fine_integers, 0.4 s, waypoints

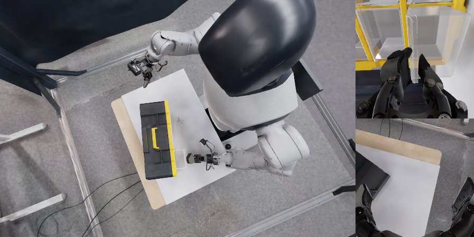R 353 -348 310, 78 21 -59, 26 -96 1, 121. L 276 157 97, 90 -43 -3, -2 2 -100, 8. Camera 323 128 1244, -8 -19 -98, -90 43 -1
35294,-34782,30991,-26791,-3678,-13680,12060,27614,15710,9688,-9763,15583,-15091,844

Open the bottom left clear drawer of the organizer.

35294,-34782,30991,-26791,-3678,-13680,12060,26350,16204,9783,-9758,15543,-15115,0
